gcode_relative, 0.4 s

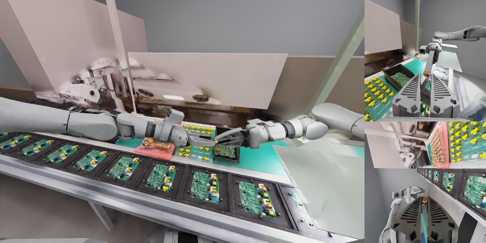R 304 -133 308, 5 97 -25, -4 -25 -97, 18. L 304 -92 311, 14 -94 -31, -98 -18 9, 35. Base. Camera -118 27 649, 87 0 -50, 0 -100 0

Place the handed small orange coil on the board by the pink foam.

T1 G91 G1 X0.0 Y0.0 Z0.0 A0.0 B0.0 C0.0 S9.9
T2 G91 G1 X1.3 Y-11.2 Z-3.7 A0.0 B0.1 C-0.2 S11.0
